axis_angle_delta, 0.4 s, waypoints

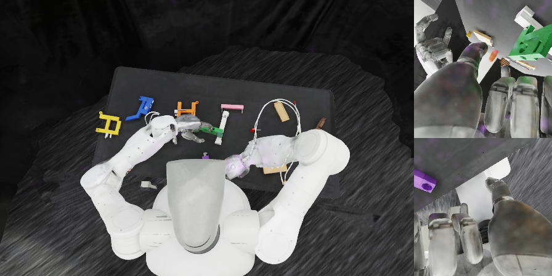R 229 -132 107, -1 1 -100, 18 -98 -1, 52, tips -51 -66 201, -49 -128 202, -24 -78 98, -3 -82 92, 18 -87 80. L 412 -5 139, -25 -59 -77, 85 -52 13, 43, tips -48 67 199, -47 119 199, -25 75 101, -5 78 96, 15 80 86. Camera 42 -27 1288, 30 1 -96, 2 -100 -1

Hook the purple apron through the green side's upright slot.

right position: 0.0 0.0 0.0; gripper: 5.5; thumb: 0.0 0.0 0.0; index: 0.0 0.1 0.0
left position: -2.7 -0.1 -0.1; rotation: 0.42 -0.39 -0.82 12.1; gripper: 4.7; little: 0.0 0.0 0.0
